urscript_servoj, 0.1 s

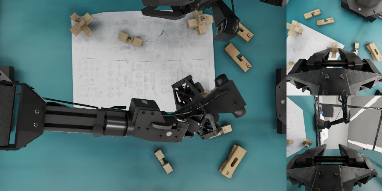R joints -45 18 23 -73 -73 -46, 182 -3 236, -38 93 2, -2 -3 100, 48. L joints -6 43 -23 28 45 -51, 4 -159 69, 29 -49 -82, -87 -50 0, 32. Camera -4 6 698, 2 0 -100, 1 -100 0
servoj([-0.7832, 0.3177, 0.4094, -1.2692, -1.2803, -0.8086]) # right
rq_move(63) # right
servoj([-0.1069, 0.7436, -0.4015, 0.4877, 0.7875, -0.8959]) # left
rq_move(125) # left

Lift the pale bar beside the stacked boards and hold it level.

rq_move(61) # right
servoj([-0.1090, 0.7331, -0.3988, 0.4865, 0.7935, -0.8935]) # left
rq_move(120) # left
